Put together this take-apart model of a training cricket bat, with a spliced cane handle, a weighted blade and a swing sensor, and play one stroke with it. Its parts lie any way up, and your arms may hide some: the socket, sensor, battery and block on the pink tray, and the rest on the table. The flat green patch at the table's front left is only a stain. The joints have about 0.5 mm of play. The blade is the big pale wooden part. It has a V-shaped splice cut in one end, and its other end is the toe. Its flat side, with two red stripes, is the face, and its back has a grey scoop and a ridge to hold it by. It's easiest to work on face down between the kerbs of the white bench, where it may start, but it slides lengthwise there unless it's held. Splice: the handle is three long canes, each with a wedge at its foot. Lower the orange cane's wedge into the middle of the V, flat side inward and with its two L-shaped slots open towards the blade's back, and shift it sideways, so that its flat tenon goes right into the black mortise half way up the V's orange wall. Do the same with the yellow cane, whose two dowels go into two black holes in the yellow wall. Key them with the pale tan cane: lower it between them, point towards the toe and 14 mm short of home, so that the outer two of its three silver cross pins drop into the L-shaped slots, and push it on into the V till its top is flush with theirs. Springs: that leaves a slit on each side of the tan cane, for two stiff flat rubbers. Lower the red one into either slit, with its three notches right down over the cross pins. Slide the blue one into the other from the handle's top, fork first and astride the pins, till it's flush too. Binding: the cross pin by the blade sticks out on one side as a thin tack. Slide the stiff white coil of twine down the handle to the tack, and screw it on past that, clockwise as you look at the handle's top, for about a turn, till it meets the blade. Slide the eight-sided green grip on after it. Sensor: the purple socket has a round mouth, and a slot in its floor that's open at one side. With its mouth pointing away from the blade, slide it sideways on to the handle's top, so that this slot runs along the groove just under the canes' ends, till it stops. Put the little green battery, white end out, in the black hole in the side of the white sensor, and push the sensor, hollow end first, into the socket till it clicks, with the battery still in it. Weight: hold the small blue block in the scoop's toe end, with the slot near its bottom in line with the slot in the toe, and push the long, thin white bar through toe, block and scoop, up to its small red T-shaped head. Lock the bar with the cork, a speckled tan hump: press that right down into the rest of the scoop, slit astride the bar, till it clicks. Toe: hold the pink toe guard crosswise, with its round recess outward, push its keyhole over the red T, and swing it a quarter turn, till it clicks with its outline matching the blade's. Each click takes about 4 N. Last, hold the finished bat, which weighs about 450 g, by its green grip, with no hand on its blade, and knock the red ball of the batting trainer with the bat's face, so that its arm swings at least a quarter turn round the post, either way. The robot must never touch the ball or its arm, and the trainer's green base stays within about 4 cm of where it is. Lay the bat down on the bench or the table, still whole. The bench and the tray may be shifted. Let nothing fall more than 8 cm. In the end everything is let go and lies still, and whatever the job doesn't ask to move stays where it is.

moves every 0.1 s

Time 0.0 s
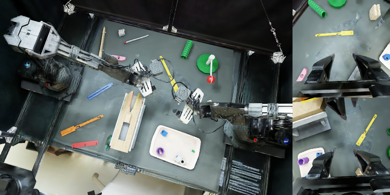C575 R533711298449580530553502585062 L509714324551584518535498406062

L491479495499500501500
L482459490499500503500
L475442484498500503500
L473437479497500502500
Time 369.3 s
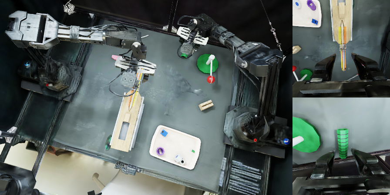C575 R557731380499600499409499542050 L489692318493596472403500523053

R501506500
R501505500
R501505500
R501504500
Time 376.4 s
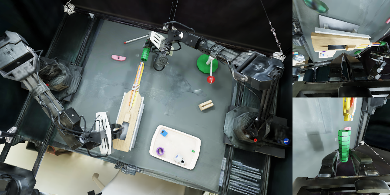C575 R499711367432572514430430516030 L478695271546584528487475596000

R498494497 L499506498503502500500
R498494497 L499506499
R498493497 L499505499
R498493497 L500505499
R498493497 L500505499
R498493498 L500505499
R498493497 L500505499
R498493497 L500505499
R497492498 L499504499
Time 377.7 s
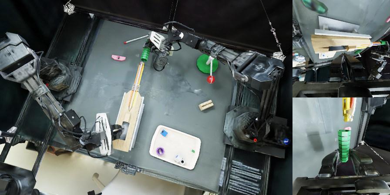C575 R499710367432572514430430517030 L478696270546584529488473596000

R498494498
R498495498
R499495499
R499495499
R499495499
R499495499
R499495499
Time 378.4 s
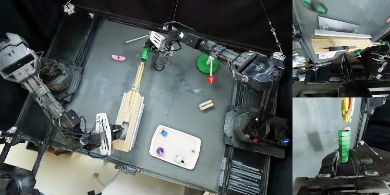C575 R499709367431571515431430516030 L478696270546584529489473596000

R499497499
R499499498
hold
hold
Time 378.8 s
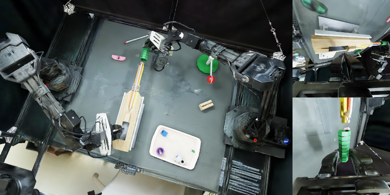C575 R499709367431571515431430517030 L478696270546584529489473596000

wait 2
L500505502
L501510505
L502513507
L502512507
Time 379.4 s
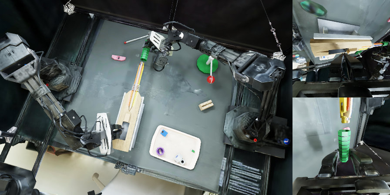C575 R499709367431571515431430517030 L478699271546584529491472596000

L502509507
L503507508
L503507509
L504506508
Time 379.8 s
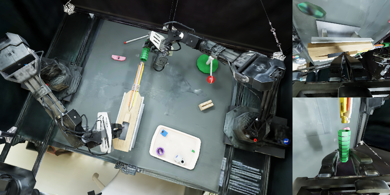C575 R499709367431571515431430517030 L478702272546584529491472596000

L504503509
L504502510
L504500509
L504498509
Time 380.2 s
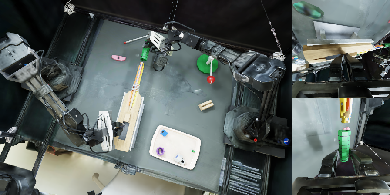C575 R499709367431571515431430517030 L478704274546584529491471595000

L504496507
L503497506
L502497505
L502496505
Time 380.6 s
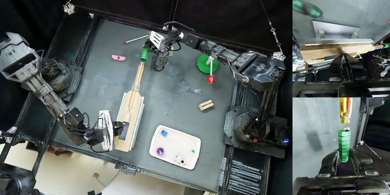C575 R499709367431571515431430517030 L478704275546584530491471595000

L502497504
L502497504
L502497504
L502497504
L502497504
L501497504
L501497502
L500498502
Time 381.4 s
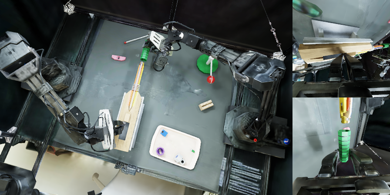C575 R499709367431571515431430517030 L479703275546584529490472596000

L501498502
L501498501
L501498501
L501498501
L501498501
L501498501
L501498501
L501498501
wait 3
R499500497
R499497496
R498498494
R497498493500498500490
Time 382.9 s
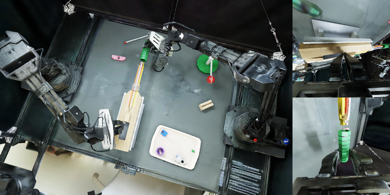C575 R498708365431571515431429517030 L479703275546584529490473596000

R498500494
R499499495
R499500496
R499500497
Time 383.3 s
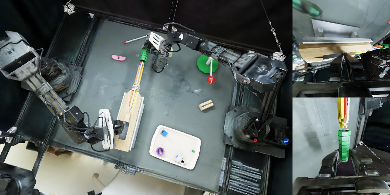C575 R498708364431571514431429517030 L479703275546584529489473596000

hold
hold
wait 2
R500501498
R500501497
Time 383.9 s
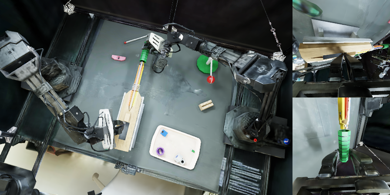C575 R498708364431571514431430516030 L479703275546584529489473596000

R499500496
R499499496
R499500496501499499490
R499500496
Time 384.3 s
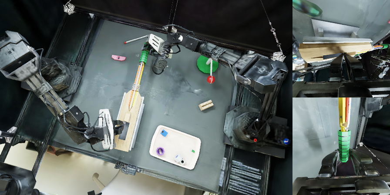C575 R498708362431571513430430515030 L479703275546584529489473596000

R499500495
R499500495
R499500495
R499500494
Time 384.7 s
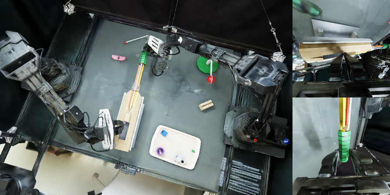C575 R497708360431571513430430515030 L479703275546584529489473596000

R499500494
R499501494
R498500493
R498501493
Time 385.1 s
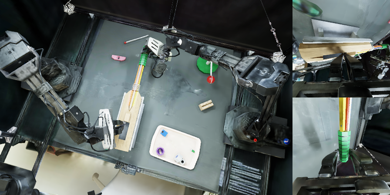C575 R497708358431571514430430514030 L479703276546584529489473596000

R499501493
R499500493
R499501495
R499501498
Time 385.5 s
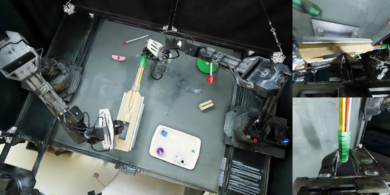C575 R496708356431571513430430514030 L479703276546584529489473596000

hold
hold
hold
R500500497
R499500494
